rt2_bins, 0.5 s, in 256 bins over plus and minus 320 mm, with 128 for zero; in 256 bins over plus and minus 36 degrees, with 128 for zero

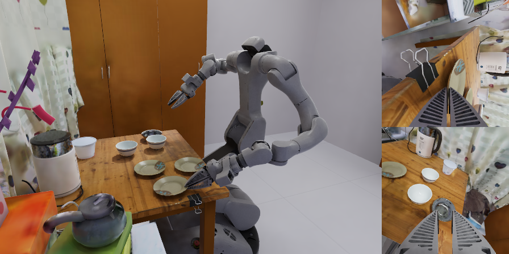R 373 -265 219, 76 2 -65, 33 -87 36, 31. L 470 320 26, 76 -39 -52, 46 -24 85, 3. Camera 756 1163 614, -31 -88 -34, -94 34 0

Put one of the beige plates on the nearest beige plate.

0 128 128 128 128 128 128 186 120 119 150 130 130 106 255
